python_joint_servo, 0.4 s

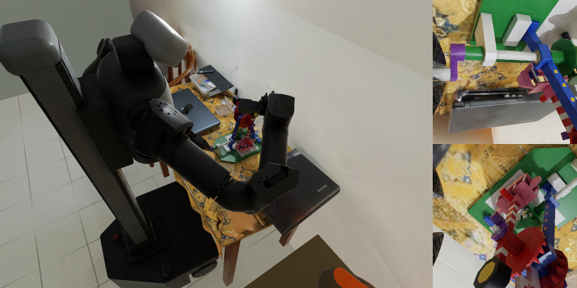R joints -61 -57 60 -115 14 0 72, 473 -124 215, 26 37 -89, 56 69 45, 37. L joints 36 37 -20 -133 85 19 13, 248 -1 77, 54 -72 -44, 3 -50 86, 15. Camera -62 -707 959, 30 60 -74, 89 -45 0
right.servo_j([-1.064, -0.995, 1.047, -2.012, 0.241, 0.006, 1.253])
right.gripper.move(0.037)
left.servo_j([0.627, 0.645, -0.345, -2.327, 1.478, 0.327, 0.228])
left.gripper.move(0.015)

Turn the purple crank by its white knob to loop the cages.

right.gripper.move(0.038)
left.servo_j([0.609, 0.625, -0.368, -2.313, 1.460, 0.330, 0.235])
left.gripper.move(0.012)
